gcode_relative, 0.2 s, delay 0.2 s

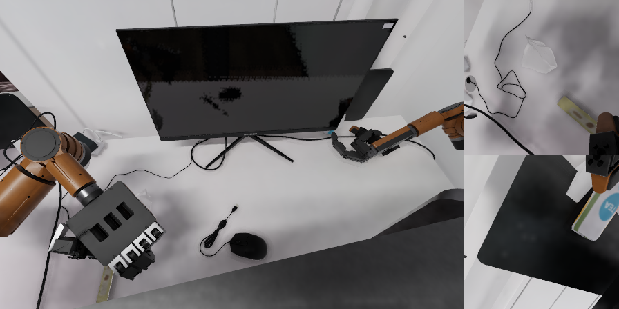R 554 -560 64, 96 25 -7, 23 -95 -20, 76, tips -95 -67 154, -121 -146 154, -96 -165 152, -37 -90 43, -19 -109 34. L 265 225 112, 12 29 -95, -26 -92 -31, 51, tips -96 74 149, -104 127 154, -80 144 150, -37 91 42, -19 109 35. Base. Head -12 55. Camera 96 -13 705, 57 -12 -82, -21 -98 0

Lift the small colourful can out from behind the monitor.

T1 G91 G1 X0.0 Y0.8 Z0.0 A0.0 B0.0 C0.0 S74.6
T2 G91 G1 X0.0 Y0.0 Z0.0 A0.0 B0.0 C0.0 S50.0
